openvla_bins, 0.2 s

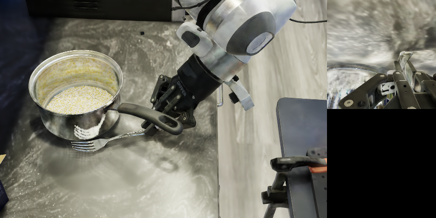R -25 34 936, -66 66 36, 35 69 -63, 13. Camera 733, 0 -68 -73

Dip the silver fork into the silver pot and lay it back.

128 129 128 128 128 128 0
